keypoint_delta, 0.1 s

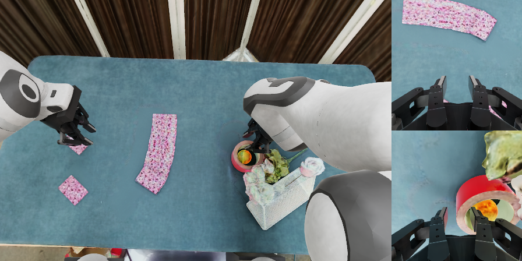R 185 791 263, -37 93 -4, 10 -1 -99, 35. L -310 709 252, 35 92 -16, -2 -16 -99, 35. Camera 846, 1 94 35, 100 -1 0

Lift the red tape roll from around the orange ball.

R500500500500500500500500500 L535482471524492505527487515
